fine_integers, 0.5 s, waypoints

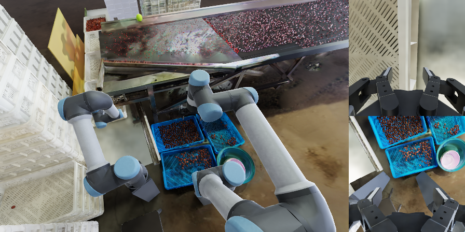R 250 -55 628, 3 0 -100, -3 -100 0, 85. L 554 723 98, 29 12 -95, -88 -35 -31, 54. Camera -191 16 1292, 56 3 -83, 5 -100 0
24973,-5464,62837,31391,-446,406,8496,55391,72260,9755,-23719,16028,-2475,5405

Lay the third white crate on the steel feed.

24971,-5465,62830,31391,-446,404,8494,54474,71675,13571,-23737,16074,-2447,8492
